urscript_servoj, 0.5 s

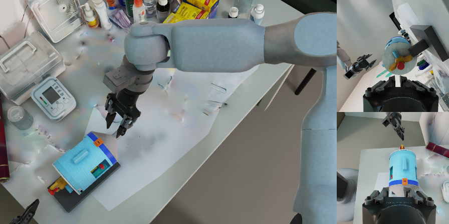R joints 40 53 -88 89 56 -22 -57, 477 -55 259, -9 49 -87, 99 13 -3, 34. L joints 45 -39 27 -51 88 -11 -83, 469 221 134, 31 -94 13, 58 8 -81, 12. Camera 126 24 1280, 28 -21 -94, -59 -81 0
servoj([0.7025, 0.9237, -1.5369, 1.5450, 0.9745, -0.3775, -0.9889]) # right
rq_move(170) # right
servoj([0.7835, -0.6804, 0.4744, -0.8877, 1.5426, -0.1933, -1.4486]) # left
rq_move(225) # left

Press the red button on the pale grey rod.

servoj([0.7898, -0.6094, 0.4588, -0.9302, 1.5235, -0.2194, -1.4686]) # left
rq_move(129) # left
